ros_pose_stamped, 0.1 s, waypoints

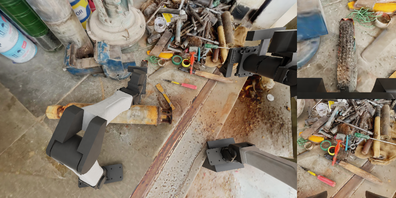R 341 -309 235, 75 -1 -66, 0 -100 2, 74. L 417 73 16, 69 -20 -70, -27 -96 1, 25. Camera 98 70 663, 35 -5 -94, -14 -99 0
right_pose: {position: {x: 0.3409, y: -0.3087, z: 0.2346}, orientation: {x: 0.912, y: 0.006, z: 0.411, w: 0.009}}
right_gripper: {position: 0.0740}
left_pose: {position: {x: 0.4168, y: 0.0735, z: 0.0164}, orientation: {x: 0.913, y: -0.123, z: 0.385, w: 0.057}}
left_gripper: {position: 0.0246}

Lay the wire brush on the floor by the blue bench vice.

right_pose: {position: {x: 0.3408, y: -0.3087, z: 0.2343}, orientation: {x: 0.912, y: 0.006, z: 0.410, w: 0.009}}
left_pose: {position: {x: 0.4223, y: 0.0764, z: 0.0214}, orientation: {x: 0.912, y: -0.120, z: 0.389, w: 0.056}}
left_gripper: {position: 0.0000}
